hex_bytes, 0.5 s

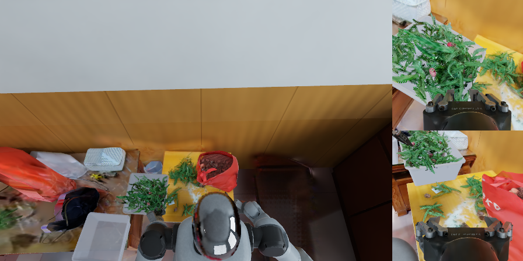R 94 1485 423, -70 60 39, 43 -9 90, 91. L -288 1460 373, -13 74 66, 91 -18 38, 31. Camera 1658, -2 83 56, 100 3 0

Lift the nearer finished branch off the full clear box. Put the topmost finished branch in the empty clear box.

A746CBA76A197FD6114E87FD7FE7FF8008037FDB45
